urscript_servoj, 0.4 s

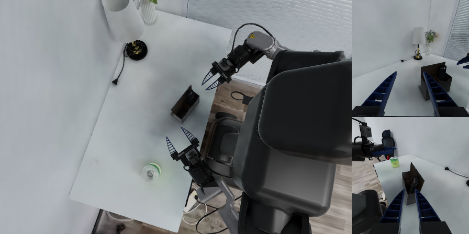R joints 34 -28 -20 -108 66 -71 -8, 217 -236 169, 55 77 -32, 81 -59 -3, 27. L joints 22 38 -37 -123 -156 11 -75, 292 38 216, 77 -64 -4, -64 -77 0, 72. Camera 273 94 1027, 5 -16 -99, -96 -28 0
servoj([0.5870, -0.4932, -0.3549, -1.8866, 1.1547, -1.2435, -0.1312]) # right
rq_move(187) # right
servoj([0.3799, 0.6666, -0.6384, -2.1532, -2.7282, 0.1853, -1.3035]) # left
rq_move(75) # left

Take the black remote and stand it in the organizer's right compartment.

halt
